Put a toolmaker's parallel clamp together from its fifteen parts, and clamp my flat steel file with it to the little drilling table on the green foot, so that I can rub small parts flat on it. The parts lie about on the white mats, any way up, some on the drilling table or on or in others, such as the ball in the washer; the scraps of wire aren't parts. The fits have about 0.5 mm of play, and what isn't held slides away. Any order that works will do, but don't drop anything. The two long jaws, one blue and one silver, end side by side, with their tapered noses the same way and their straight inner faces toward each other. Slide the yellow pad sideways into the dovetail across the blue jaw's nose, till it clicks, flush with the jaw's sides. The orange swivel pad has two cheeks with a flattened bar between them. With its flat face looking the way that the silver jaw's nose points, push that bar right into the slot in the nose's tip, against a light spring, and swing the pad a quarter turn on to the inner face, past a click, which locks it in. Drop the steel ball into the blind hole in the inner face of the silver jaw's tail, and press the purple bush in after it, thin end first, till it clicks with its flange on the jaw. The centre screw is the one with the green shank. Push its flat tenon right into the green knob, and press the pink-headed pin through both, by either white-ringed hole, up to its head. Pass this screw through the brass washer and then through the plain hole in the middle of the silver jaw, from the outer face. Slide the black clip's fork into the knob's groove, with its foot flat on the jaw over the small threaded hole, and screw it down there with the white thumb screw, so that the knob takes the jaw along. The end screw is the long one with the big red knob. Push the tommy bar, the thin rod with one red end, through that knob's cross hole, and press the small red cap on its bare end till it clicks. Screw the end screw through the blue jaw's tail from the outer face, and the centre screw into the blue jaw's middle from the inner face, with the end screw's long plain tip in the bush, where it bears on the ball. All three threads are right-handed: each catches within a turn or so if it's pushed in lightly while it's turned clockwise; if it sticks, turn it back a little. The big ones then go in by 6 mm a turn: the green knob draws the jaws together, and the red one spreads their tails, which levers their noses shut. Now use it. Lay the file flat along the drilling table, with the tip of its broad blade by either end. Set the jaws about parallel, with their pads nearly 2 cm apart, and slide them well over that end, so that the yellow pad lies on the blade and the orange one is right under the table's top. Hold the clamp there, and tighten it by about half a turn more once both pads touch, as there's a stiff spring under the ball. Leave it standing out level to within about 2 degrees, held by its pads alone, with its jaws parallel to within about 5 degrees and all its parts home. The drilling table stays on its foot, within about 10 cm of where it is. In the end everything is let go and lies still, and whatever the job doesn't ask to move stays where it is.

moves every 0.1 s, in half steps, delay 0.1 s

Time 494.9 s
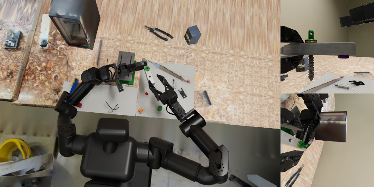C574 R518792358447518583583493555050e585751232 L509808385596505527494600501026e386832319

R512514482501482488500
R512516482501480488500
R510508490502488492500
R510512492502490492500
